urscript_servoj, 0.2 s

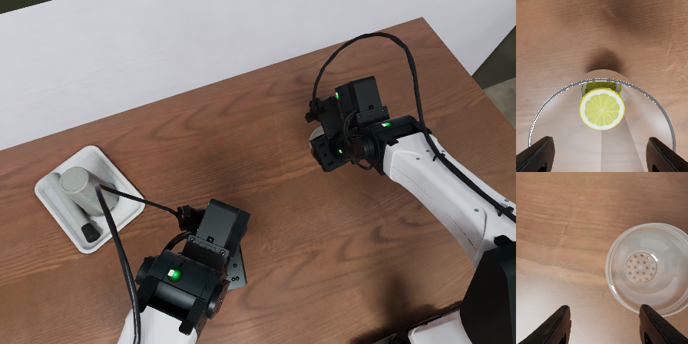R joints -3 99 71 -35 -6 -11, 416 -264 126, 46 7 -88, 15 -99 0, 44. L joints -44 95 79 -61 -7 -33, 267 28 158, 25 -5 -97, -18 -98 1, 60. Camera 155 -14 760, 38 -14 -91, -37 -93 0
servoj([-0.0598, 1.7309, 1.2360, -0.6028, -0.1108, -0.1898]) # right
rq_move(132) # right
servoj([-0.7707, 1.6518, 1.3791, -1.0723, -0.1290, -0.5684]) # left
rq_move(87) # left

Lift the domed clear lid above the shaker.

rq_move(135) # right
servoj([-0.7715, 1.6673, 1.3738, -1.0582, -0.1344, -0.5779]) # left
rq_move(72) # left
